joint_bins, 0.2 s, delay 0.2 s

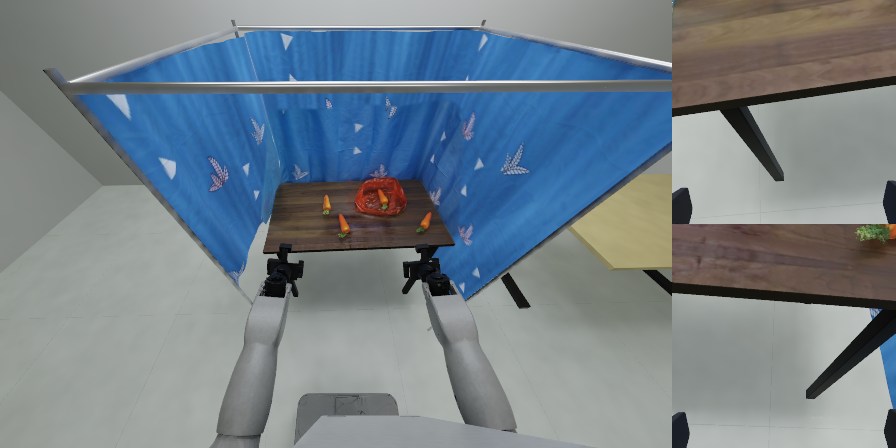R joints 6 -8 1 97 1 -39 1, 594 -277 120, 78 -6 -62, 4 -99 14, 89. L joints -7 8 -2 -99 1 39 -1, 590 257 129, 79 4 -61, -4 -99 -12, 89. Torso joints -183. Base. Camera 158 62 861, 66 0 -75, 0 -100 0

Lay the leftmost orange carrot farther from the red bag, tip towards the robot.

128 128 128 128 128 128 128 253 126 128 125 125 127 128 129 253 128 136 127 132
